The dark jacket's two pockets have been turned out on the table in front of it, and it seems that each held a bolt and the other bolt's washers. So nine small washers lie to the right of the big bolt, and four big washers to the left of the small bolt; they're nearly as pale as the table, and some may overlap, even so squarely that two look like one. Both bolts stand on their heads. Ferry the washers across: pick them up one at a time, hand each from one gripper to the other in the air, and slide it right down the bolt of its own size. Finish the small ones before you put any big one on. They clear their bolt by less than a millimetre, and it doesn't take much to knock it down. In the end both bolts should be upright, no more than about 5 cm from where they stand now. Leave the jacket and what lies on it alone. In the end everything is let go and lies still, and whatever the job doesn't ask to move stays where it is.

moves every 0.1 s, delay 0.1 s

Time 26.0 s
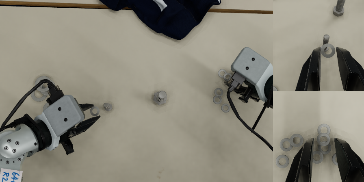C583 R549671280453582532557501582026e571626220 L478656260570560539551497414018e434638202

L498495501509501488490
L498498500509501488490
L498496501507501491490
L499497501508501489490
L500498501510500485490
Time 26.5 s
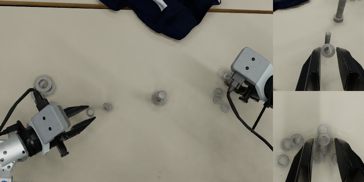C583 R549671280453582532557501582026e571626220 L476657259579542545551496414018e437642194

L501499501510500485490
L501497502510500487490
L501495501507501493490
L501496500504501496490
L502495500503501499490
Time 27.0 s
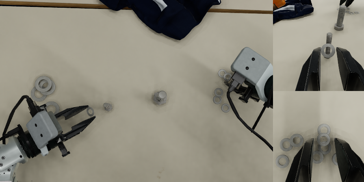C583 R549671280453582532557501582026e571626220 L476658260583528549552497414018e440646191

L502495500
L502495499
L503495499
L502495499
L502496500
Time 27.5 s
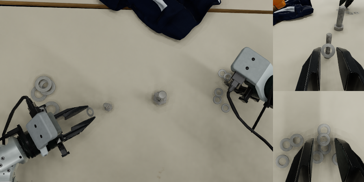C583 R549671280453582532557501582026e571626220 L476658260583527549551498414018e440646190

L501497500
hold
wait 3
L503500501
L506500502500501500490
L508500502
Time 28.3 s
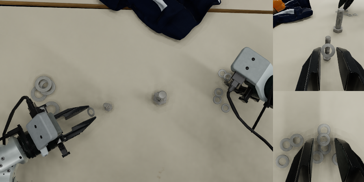C583 R549671280453582532557501582026e571626220 L477657260584526548550499413018e440646191

L509501503
L509503503
L509502503
L508503503
L508503503
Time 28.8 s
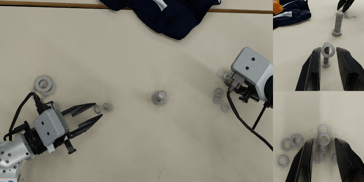C583 R549671280453582532557501582026e571626220 L480656261584526547549499413018e441646193

L507503503
L506503503
L506503503
L506502503
L506503503
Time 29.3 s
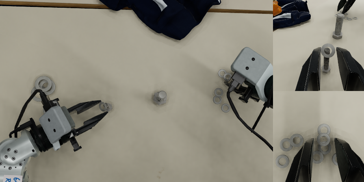C583 R549671280453582532557501582026e571626220 L483656262584526547549499413018e442647194

L505503502
L504503502
L503503501
L502502501
L501503501
